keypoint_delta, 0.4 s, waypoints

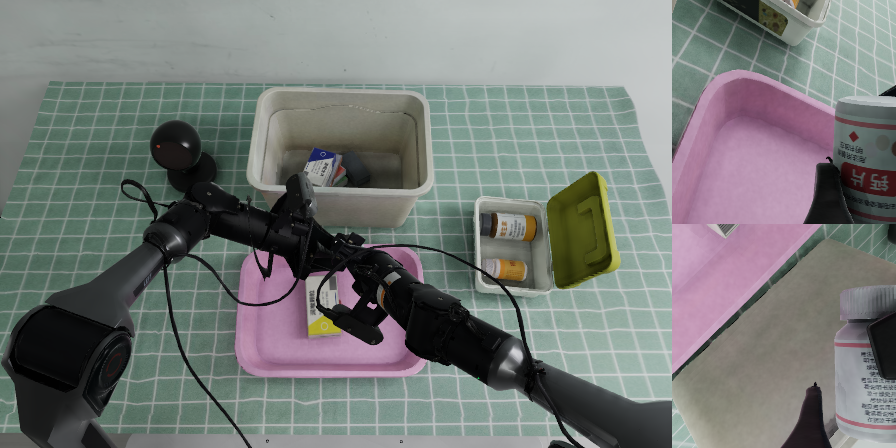R 24 674 305, -38 61 69, -72 -67 20, 57. L 1 697 310, 86 51 -8, 16 -42 -89, 35. Camera 862, 0 89 46, 100 0 0

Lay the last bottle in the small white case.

R494507510498498501505505500 L500500500499502505501497495
